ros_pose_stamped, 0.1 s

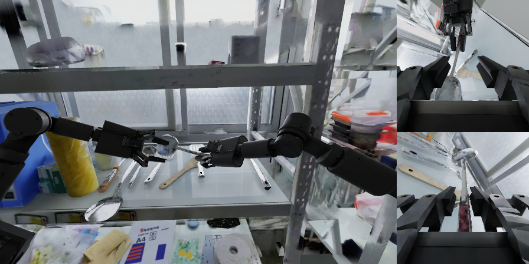R 702 9 108, 70 59 -40, 68 -39 62, 25. L 643 137 150, 37 -82 -44, -60 15 -78, 49. Base. Camera 106 1 403, 95 3 -32, 2 -100 -2
right_pose: {position: {x: 0.7022, y: 0.0089, z: 0.1076}, orientation: {x: 0.629, y: 0.551, z: 0.547, w: 0.013}}
right_gripper: {position: 0.0251}
left_pose: {position: {x: 0.6430, y: 0.1374, z: 0.1497}, orientation: {x: 0.383, y: -0.757, z: 0.529, w: 0.021}}
left_gripper: {position: 0.0489}
base: {forward: 0.0000, left: 0.0000, turn_left: 0.000}

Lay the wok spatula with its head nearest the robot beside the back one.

right_pose: {position: {x: 0.7201, y: 0.0017, z: 0.1029}, orientation: {x: 0.699, y: 0.477, z: 0.533, w: -0.009}}
right_gripper: {position: 0.0000}
left_pose: {position: {x: 0.6430, y: 0.1374, z: 0.1497}, orientation: {x: 0.384, y: -0.757, z: 0.528, w: 0.022}}
left_gripper: {position: 0.0492}
